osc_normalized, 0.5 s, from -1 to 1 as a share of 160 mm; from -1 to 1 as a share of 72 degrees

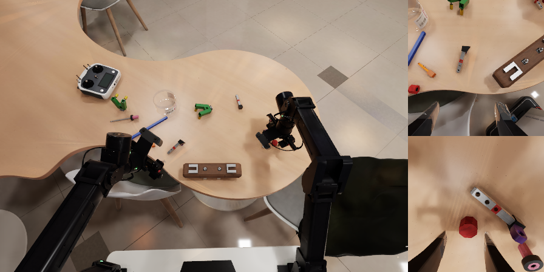R 472 -297 41, -1 0 -100, 92 40 -1, 42. L 355 169 169, 48 -39 -79, -63 -78 0, 65. Camera 48 6 877, 48 -1 -88, -3 -100 -1

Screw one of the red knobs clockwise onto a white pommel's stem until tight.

[-0.005, -0.002, -0.144, 0.000, 0.000, 0.000, 0.06, 0.000, 0.000, 0.000, 0.000, 0.000, 0.000, -0.49]
